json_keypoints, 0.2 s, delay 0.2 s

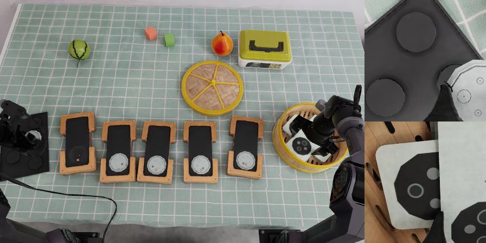R 304 -399 40, -1 1 -100, -75 -67 0, 73. L 313 459 60, 25 -15 -96, -45 -89 2, 52. Camera 9 -4 872, 40 -1 -91, -1 -100 1
{"right": {"points": [304.7, -400.2, 160.5, 338.8, -368.0, 40.6, 269.3, -430.0, 40.4]}, "left": {"points": [282.5, 476.6, 174.4, 296.7, 426.7, 60.4, 329.0, 490.9, 59.0]}}

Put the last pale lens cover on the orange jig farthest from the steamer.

{"right": {"points": [305.1, -401.0, 156.5, 335.0, -372.4, 36.5, 273.6, -427.2, 36.4]}, "left": {"points": [263.3, 413.4, 178.8, 278.4, 369.0, 64.3, 308.5, 421.1, 63.9]}}
